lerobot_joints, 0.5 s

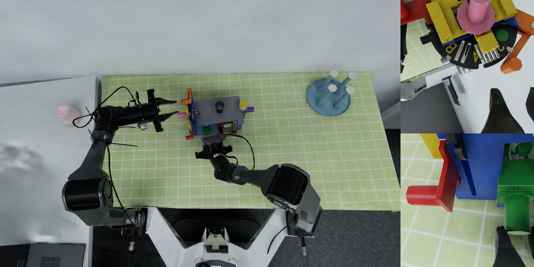R joints 62 112 -49 77 -28 -34, 290 18 36, 66 26 -71, 22 -96 -15, 22. L joints 5 92 -60 -74 61 -46, 368 138 221, 38 -81 -45, 89 20 40, 28. Camera -4 -1 999, 33 5 -94, 0 -100 -6
{"right_j1.pos": 62.2, "right_j2.pos": 111.7, "right_j3.pos": -49.3, "right_j4.pos": 76.6, "right_j5.pos": -28.1, "right_j6.pos": -33.6, "right_grip.pos": 22, "left_j1.pos": 4.8, "left_j2.pos": 91.8, "left_j3.pos": -60.2, "left_j4.pos": -73.6, "left_j5.pos": 61.4, "left_j6.pos": -45.8, "left_grip.pos": 28}

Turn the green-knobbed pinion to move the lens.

{"right_j1.pos": 62.2, "right_j2.pos": 111.8, "right_j3.pos": -49.3, "right_j4.pos": 76.7, "right_j5.pos": -28.4, "right_j6.pos": -33.6, "right_grip.pos": 37, "left_j1.pos": 4.8, "left_j2.pos": 91.8, "left_j3.pos": -60.2, "left_j4.pos": -73.6, "left_j5.pos": 61.4, "left_j6.pos": -45.8, "left_grip.pos": 28}
